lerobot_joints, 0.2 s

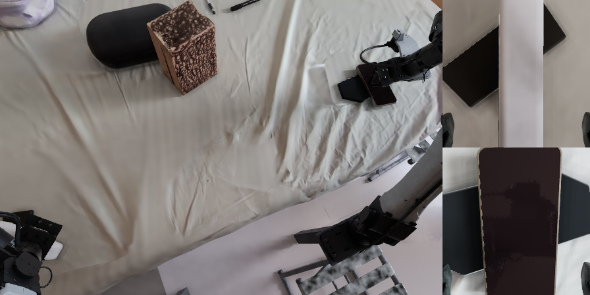R joints -46 124 99 -55 -10 -33, 337 -588 65, 24 0 -97, -20 -98 -5, 98. L joints 24 80 44 -22 -15 -16, 287 457 94, 36 44 -82, 71 -70 -6, 98. Camera 119 56 708, 32 -14 -94, -41 -91 0
{"right_j1.pos": -46.1, "right_j2.pos": 123.8, "right_j3.pos": 98.9, "right_j4.pos": -55.1, "right_j5.pos": -9.9, "right_j6.pos": -33.4, "right_grip.pos": 100, "left_j1.pos": 24.1, "left_j2.pos": 80.4, "left_j3.pos": 44.1, "left_j4.pos": -21.8, "left_j5.pos": -14.8, "left_j6.pos": -15.8, "left_grip.pos": 100}

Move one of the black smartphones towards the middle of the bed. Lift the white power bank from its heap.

{"right_j1.pos": -46.3, "right_j2.pos": 124.8, "right_j3.pos": 96.1, "right_j4.pos": -50.9, "right_j5.pos": -10.0, "right_j6.pos": -33.5, "right_grip.pos": 100, "left_j1.pos": 24.4, "left_j2.pos": 82.0, "left_j3.pos": 41.8, "left_j4.pos": -14.5, "left_j5.pos": -14.9, "left_j6.pos": -14.2, "left_grip.pos": 100}
